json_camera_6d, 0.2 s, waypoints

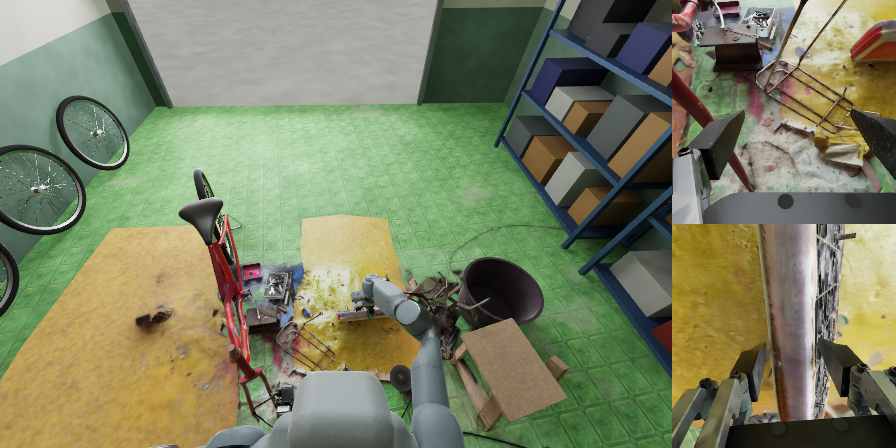R 165 455 1477, 3 64 77, -12 -76 63, 49. L -180 630 1164, -8 -21 97, 100 -8 6, 90. Camera 1548, -1 -67 -74
{"right": {"position": [0.165, 0.455, 1.477], "rotation": [-0.992, 0.112, -0.055, -0.121, -0.764, 0.633], "gripper": 0.049}, "left": {"position": [-0.180, 0.630, 1.164], "rotation": [-0.061, -0.974, -0.219, 0.995, -0.076, 0.061], "gripper": 0.090}}

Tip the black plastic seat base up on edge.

{"right": {"position": [0.165, 0.454, 1.477], "rotation": [-0.992, 0.112, -0.056, -0.122, -0.765, 0.633], "gripper": 0.064}, "left": {"position": [-0.180, 0.629, 1.164], "rotation": [-0.063, -0.974, -0.219, 0.995, -0.078, 0.061], "gripper": 0.090}}
